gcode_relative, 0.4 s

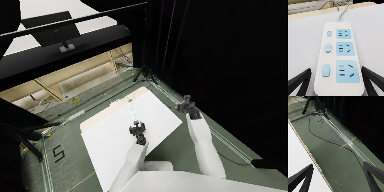R 586 -280 166, 77 -6 -64, 2 -99 12, 90. L 457 139 24, 81 29 -51, 33 -94 -1, 89. Base. Camera 161 61 903, 57 0 -82, 0 -100 -1

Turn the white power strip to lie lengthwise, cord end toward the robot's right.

T1 G91 G1 X0.0 Y0.0 Z0.0 A0.0 B0.0 C0.0 S89.5
T2 G91 G1 X2.2 Y0.0 Z0.2 A-0.2 B-0.5 C0.5 S29.8
